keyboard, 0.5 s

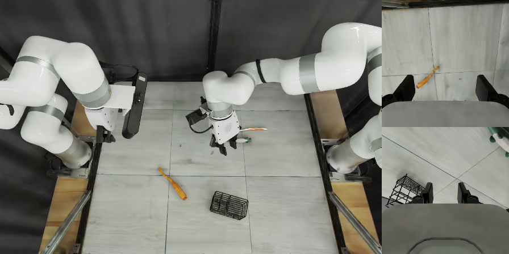R 139 853 322, 23 87 -45, 81 8 58, 39. L -227 654 318, -2 100 0, 7 0 100, 89. Camera 981, 0 90 43, 100 0 0

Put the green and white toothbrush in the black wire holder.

R> d7 f54 w73 i3 q31 l3 x1
